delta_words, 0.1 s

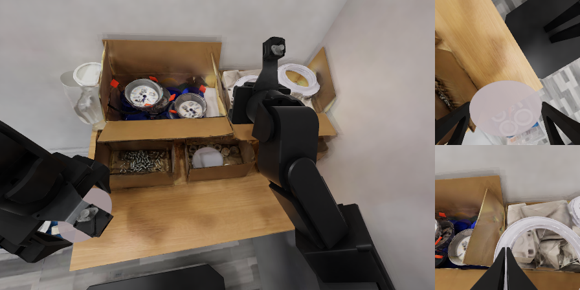R 94 292 302, -19 49 85, 98 8 18, 2. L -162 348 59, 21 97 -10, -40 -1 -92, 83. Camera 503, 12 86 50, 99 -14 0

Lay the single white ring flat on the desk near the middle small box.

R left 5 down 3 near 43 tipaway 3 cw 1 tipleft 1 close 2 L right 0 tipaway 0 close 4
